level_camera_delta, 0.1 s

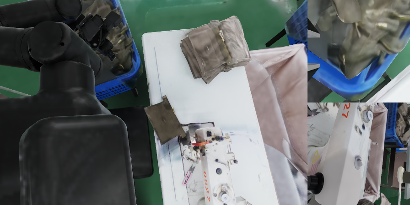R 140 619 -354, 77 57 30, 38 -1 -93, 107. L -217 751 368, 3 100 -2, 81 -4 -59, 43. Camera 834, 0 98 18, 100 0 0

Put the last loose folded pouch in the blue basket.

L547500451499513498501
